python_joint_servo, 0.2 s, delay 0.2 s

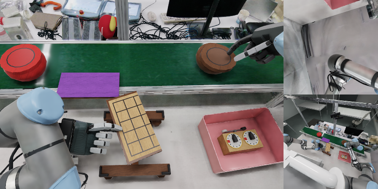R joints 78 -56 104 -251 -121 -39, 630 -411 159, 3 92 -39, 79 -26 -56, 81, tips -31 82 209, -28 177 208, -24 122 123, -45 121 109, -64 116 91. L joints -33 -135 -107 77 110 -25, 428 6 22, 38 -92 4, 7 -2 -100, 13, tips 41 114 192, 37 143 194, 26 121 120, 47 120 105, 66 113 87. Camera 194 -24 623, 52 -8 -85, -7 -100 5
right.servo_j([1.359, -0.974, 1.822, -4.387, -2.118, -0.679])
right.gripper.move(0.081)
right.move_thumb(-0.031, 0.082, 0.209)
right.move_index(-0.028, 0.177, 0.208)
right.move_middle(-0.024, 0.122, 0.123)
right.move_ring(-0.045, 0.121, 0.109)
right.move_little(-0.064, 0.116, 0.091)
left.servo_j([-0.569, -2.362, -1.867, 1.336, 1.928, -0.429])
left.gripper.move(0.013)
left.move_thumb(0.041, 0.114, 0.192)
left.move_index(0.037, 0.143, 0.194)
left.move_middle(0.026, 0.121, 0.120)
left.move_ring(0.047, 0.120, 0.105)
left.move_little(0.066, 0.113, 0.087)

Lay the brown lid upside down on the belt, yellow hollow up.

right.servo_j([1.177, -1.182, 2.088, -4.480, -1.919, 0.088])
right.gripper.move(0.061)
right.move_thumb(-0.033, 0.090, 0.207)
right.move_index(-0.031, 0.168, 0.207)
left.servo_j([-0.676, -2.272, -1.693, 1.085, 2.205, -0.097])
left.gripper.move(0.000)
left.move_thumb(0.041, 0.115, 0.192)
left.move_index(0.037, 0.143, 0.193)
